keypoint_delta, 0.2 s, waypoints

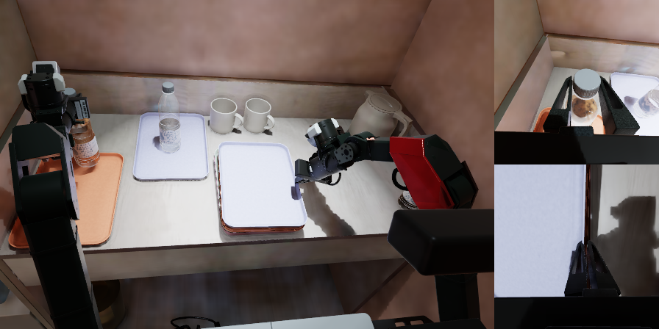R 239 641 591, -30 89 34, 95 29 10, 2. L -356 478 638, -28 28 92, 96 0 30, 31. Camera 719, 10 71 70, 99 -14 0

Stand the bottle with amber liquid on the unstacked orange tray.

R499500500507501500498498499 L495503412491497498511498505
